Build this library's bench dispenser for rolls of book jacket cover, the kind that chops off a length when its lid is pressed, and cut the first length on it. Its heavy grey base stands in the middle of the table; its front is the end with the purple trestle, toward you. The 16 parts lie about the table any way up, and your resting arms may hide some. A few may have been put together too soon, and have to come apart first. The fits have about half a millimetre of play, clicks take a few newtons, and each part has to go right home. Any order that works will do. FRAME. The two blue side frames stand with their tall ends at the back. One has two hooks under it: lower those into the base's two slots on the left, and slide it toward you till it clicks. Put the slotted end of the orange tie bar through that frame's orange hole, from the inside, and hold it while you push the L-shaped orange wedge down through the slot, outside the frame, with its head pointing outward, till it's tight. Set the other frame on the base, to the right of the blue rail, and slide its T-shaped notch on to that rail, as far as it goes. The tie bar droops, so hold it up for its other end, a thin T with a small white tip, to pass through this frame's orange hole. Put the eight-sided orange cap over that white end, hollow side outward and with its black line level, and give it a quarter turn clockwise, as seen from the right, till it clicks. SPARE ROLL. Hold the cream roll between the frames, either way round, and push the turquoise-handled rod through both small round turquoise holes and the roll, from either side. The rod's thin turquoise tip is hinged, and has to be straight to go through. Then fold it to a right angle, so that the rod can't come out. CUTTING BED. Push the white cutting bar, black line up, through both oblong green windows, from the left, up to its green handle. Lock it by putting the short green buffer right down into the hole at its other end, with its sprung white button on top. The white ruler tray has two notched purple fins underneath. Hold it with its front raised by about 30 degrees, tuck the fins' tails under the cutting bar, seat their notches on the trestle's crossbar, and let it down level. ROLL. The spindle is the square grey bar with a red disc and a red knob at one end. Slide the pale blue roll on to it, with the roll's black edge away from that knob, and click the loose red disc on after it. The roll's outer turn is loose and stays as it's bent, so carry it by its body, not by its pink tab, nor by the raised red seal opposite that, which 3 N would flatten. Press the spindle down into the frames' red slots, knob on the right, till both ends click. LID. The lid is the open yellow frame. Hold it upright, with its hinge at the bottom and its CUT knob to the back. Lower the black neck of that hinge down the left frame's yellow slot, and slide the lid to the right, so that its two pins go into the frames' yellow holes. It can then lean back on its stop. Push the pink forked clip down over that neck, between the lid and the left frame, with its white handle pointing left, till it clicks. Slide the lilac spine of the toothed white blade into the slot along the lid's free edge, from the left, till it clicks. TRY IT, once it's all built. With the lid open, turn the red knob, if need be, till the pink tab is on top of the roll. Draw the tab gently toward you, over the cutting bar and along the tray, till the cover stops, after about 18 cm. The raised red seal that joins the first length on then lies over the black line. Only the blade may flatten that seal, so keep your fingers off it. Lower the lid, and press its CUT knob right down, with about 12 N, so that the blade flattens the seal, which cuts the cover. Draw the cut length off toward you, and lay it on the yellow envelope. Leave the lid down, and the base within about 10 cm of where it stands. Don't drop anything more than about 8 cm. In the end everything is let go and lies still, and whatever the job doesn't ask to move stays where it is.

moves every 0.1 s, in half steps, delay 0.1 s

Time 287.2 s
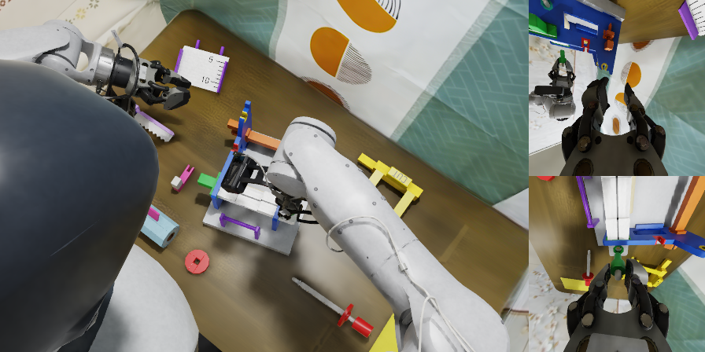C571 R516744322499600501537500593025e558665257 L463739381589545492498521598024e351675343

R501506502e497464512 L480518510500496503500
R507504502 L482514509
R504506502 L482516509502496503500
R501506502 L483514508
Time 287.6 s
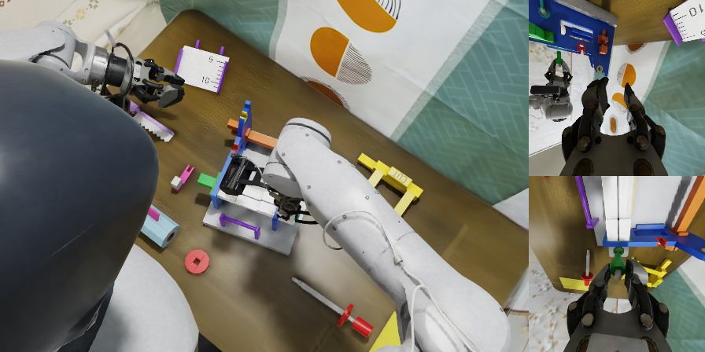C571 R516745322500600501537499593025e557661259 L460742383589546495495520598024e350675342

R503506500e497474510 L485512504
R501506502e496468511 L485512506500498503500
R507502502 L485514506
R504502502 L486512505
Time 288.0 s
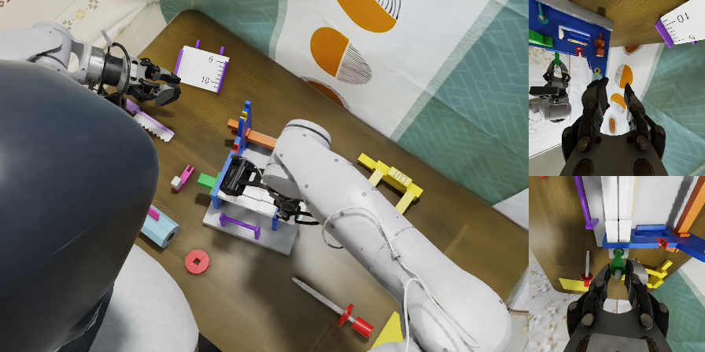C571 R516746322500600501537499593025e557658259 L458743385588546496494519598024e350674342

L491508502
L494506499
L496504498
L496504498
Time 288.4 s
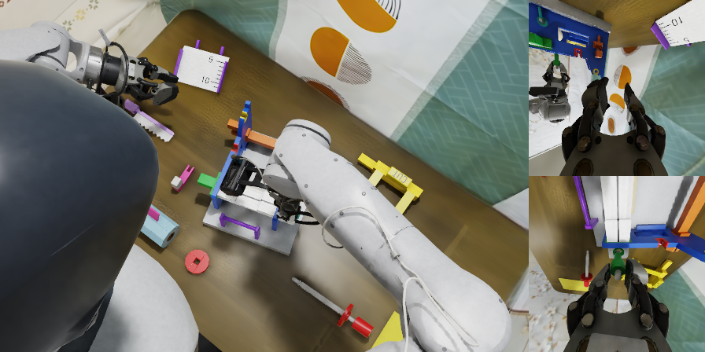C571 R516746322500600501537499593025e557658260 L457744385588547496494520598024e350674342

L498504497
L498504497
L499504498
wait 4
R500506500
R500512500502498503490
R499512498
